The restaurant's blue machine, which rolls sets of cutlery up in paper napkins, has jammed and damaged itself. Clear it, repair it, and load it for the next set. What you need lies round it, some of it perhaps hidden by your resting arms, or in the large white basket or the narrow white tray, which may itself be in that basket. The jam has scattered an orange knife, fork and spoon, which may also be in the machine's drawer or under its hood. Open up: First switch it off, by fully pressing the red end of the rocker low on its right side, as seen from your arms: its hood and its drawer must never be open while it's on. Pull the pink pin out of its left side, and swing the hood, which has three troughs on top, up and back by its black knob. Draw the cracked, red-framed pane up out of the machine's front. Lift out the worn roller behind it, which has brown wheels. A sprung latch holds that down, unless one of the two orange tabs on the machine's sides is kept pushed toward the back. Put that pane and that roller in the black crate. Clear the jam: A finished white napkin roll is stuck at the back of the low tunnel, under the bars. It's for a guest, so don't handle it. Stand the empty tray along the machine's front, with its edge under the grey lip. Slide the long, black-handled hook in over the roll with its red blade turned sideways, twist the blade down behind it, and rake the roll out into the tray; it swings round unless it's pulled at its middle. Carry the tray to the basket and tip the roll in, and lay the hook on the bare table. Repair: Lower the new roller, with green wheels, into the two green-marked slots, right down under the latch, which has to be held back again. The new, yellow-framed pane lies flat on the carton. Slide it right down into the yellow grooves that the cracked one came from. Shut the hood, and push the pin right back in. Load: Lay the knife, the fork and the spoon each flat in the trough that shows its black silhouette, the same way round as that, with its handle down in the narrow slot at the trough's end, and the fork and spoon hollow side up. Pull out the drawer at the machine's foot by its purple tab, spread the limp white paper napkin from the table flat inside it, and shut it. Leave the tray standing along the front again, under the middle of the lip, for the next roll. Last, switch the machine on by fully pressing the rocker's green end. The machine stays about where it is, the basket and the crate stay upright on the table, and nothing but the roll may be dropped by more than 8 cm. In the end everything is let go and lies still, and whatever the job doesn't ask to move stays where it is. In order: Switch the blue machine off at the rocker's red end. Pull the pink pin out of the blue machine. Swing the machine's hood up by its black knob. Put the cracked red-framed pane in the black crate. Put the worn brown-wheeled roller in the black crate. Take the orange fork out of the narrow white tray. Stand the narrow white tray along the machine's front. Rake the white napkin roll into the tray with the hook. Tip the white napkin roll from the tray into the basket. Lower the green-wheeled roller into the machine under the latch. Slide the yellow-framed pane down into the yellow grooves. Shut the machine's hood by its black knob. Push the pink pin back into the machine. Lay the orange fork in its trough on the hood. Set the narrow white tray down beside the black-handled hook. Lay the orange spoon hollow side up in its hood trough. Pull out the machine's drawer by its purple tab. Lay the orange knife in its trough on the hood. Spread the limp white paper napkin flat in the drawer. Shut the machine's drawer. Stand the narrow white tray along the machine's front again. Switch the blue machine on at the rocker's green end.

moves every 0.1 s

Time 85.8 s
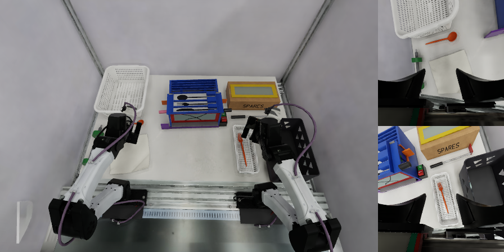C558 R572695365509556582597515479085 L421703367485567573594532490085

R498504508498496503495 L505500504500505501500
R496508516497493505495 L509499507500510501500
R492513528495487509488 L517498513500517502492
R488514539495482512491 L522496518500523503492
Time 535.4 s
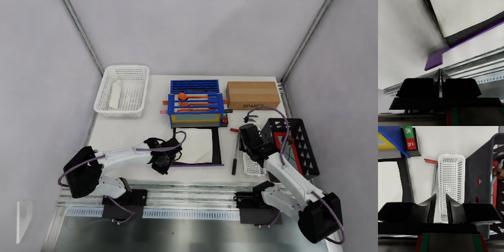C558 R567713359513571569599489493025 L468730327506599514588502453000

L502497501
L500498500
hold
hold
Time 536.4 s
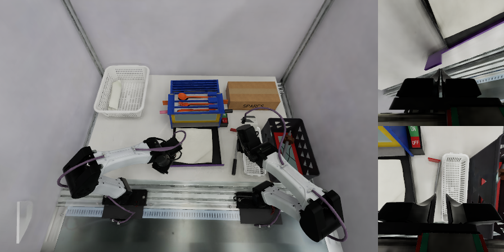C558 R562714358510572569599489496025 L468729327507599515588501453000

R460509503499499503500
R465504506501501504500
R462498510503503505500
R459495513504503506500
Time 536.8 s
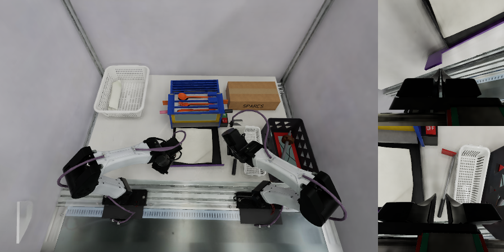C558 R551720356507575566599489501025 L468729327507599515589501454000

R460494514504503506500
R459497512503502506500
R458497511503503506500
R460497511503502505500
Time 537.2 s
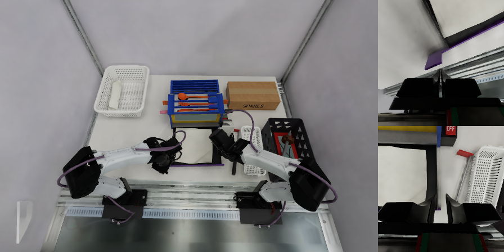C558 R540722357504575566600492503025 L468729327506599515589501454000

R458498511502502505500
R458499511502502505500
R461498511502502505500
R466504509502501504500
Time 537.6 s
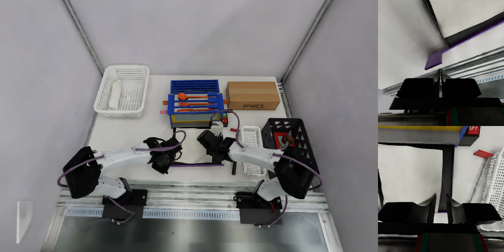C558 R527724358500576565600496505025 L468729327506599515589501454000

R474507509502502504500
R479509509502502503500
R484509509502502503500
R487506509503502503500
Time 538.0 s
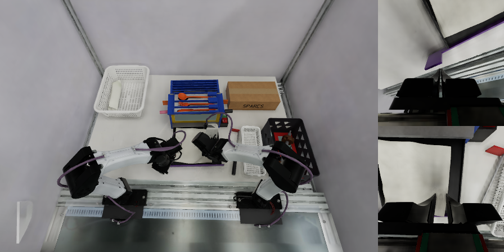C558 R523729358500577564600497505025 L468729327506599515589501454000

R490505509503502502500
R493505507502501501500
R497507505
R499508504
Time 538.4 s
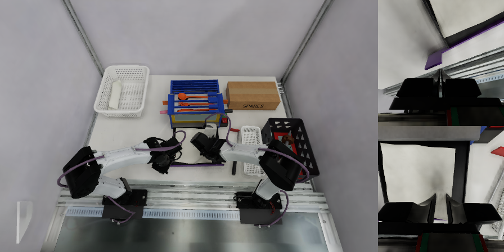C558 R520730359497575566600500504025 L468729327506599515589501454000

R501508503
R503511501
R504512500
R504510500
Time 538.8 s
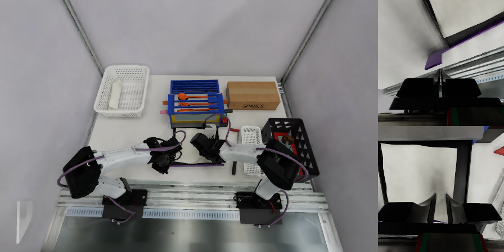C558 R519732360497575566600501504025 L468729327506599515589501454000

R504508501
R504506501
R504505500
R505506500
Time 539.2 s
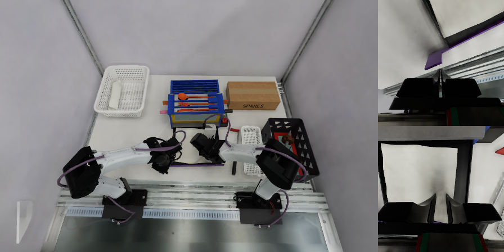C558 R519732360496575566600501504025 L468729327506599515589501454000

R505506500500501497500
R505505500
R504503500
R504503499
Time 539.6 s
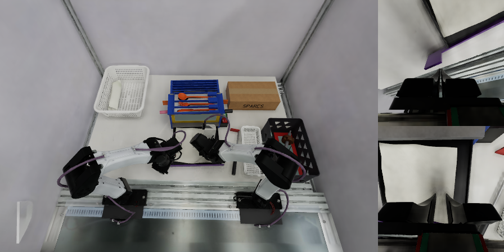C558 R519733360497574567600501504025 L468729327506599515589501454000

R504503499
R504503498
R504503498
R504503498
R504503498
R504503498
R504503498
R504503498
R505503498
R506502498
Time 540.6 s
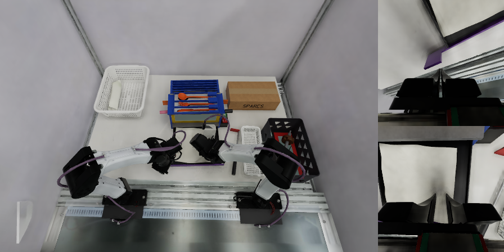C558 R519733360497574568600500503025 L468729327506599515589501454000

R507502497
R508501497
R509501497
R511501496
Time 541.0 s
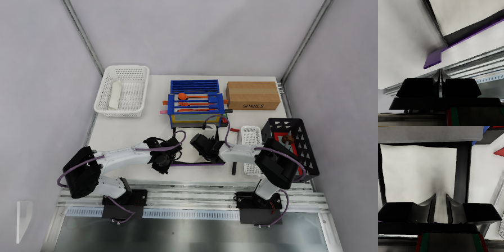C558 R519733361497573569600501503025 L468729327506599515589501454000

R512501496497500499500
R514501496497500498500
R515501496496499497500
R515501496496499497500
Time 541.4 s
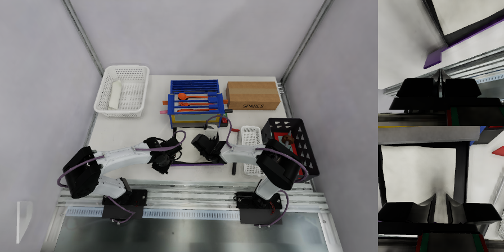C558 R521733361497572569600502502025 L468729327506599515589501454000

R513501496496499497500
R511501496496498498500
R510501496496498498500
R509501496496498498500
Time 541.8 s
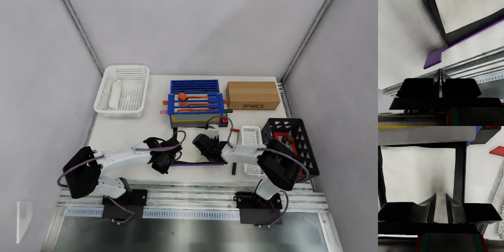C558 R522733361498572569600502501025 L468729327506599515589501454000

R508501496496497497500
R507501495496497498500
R507501495496497498500
R507501495496497498500
R506501495497498498500
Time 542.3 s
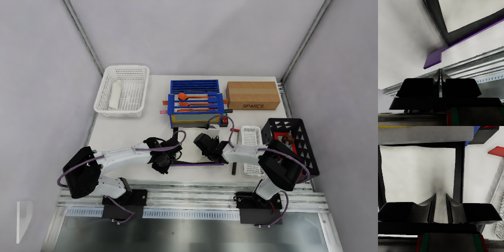C558 R523733361498573568600501502025 L468729327506599515589501454000

R503501496497498498500
R500501496
R499501497
R499501498
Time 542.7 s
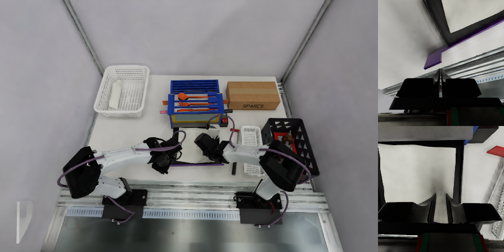C558 R524733360498574567600500503025 L468729327506599515589501454000

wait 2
R499498498
R499495498
R499490498
R498484500
R497471502
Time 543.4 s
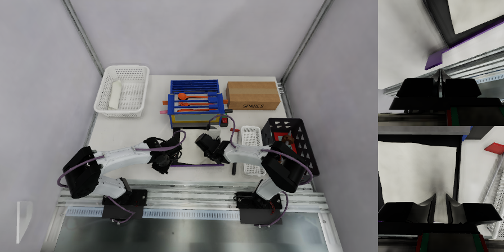C558 R527733358501576564600496504025 L468729327506599515589501454000

R494457505502500503500
R502452508505501504500
R508449513508502507500
R512456514509503507500
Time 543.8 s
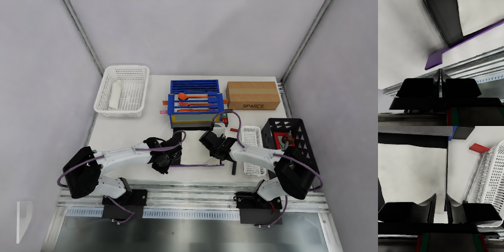C558 R534725356505578562600491503025 L468729327506599515589501454000

R518465514509503506500
R523474511508502504500
R528480509508502503500
R530479510508502503500
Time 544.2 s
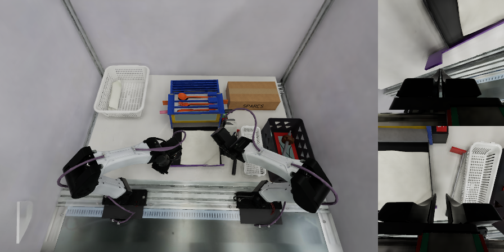C558 R547720356510577562599489498025 L468729327506599515589501454000

R528477512510501503500
R525477514510501503500
R513480514509500504500
R509481515509499504500
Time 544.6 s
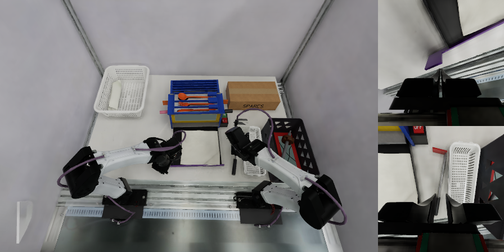C558 R558718355514576563599486495025 L468729327506599515589501454000

R505482515509499504500
R506483515509499504500
R504481516510500505500
R501481517510499505500
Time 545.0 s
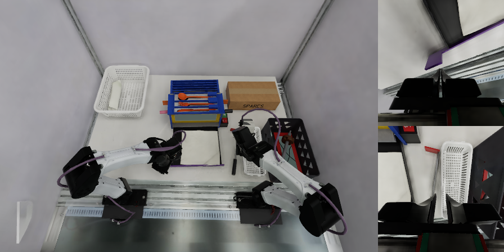C558 R564717354515577563599485495025 L468729327506599515589501454000

R498482518510499505500
R497482518510499505500
R496482518511500505500
R497482518511500505500
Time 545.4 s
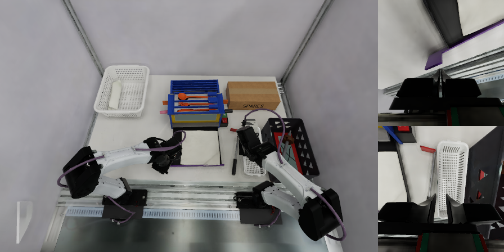C558 R567717354515577562599484495025 L468729327506599515589501454000

R497482519511500505500
R495482519511500505500
R492483520511500505500
R489483519511500505500
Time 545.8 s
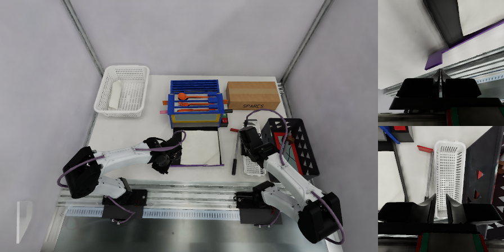C558 R569717354516576562599484495025 L468729327506599515589501454000

R489482520511500506500
R489482520511500506500
R488482520511500506500
R489482520511501505500
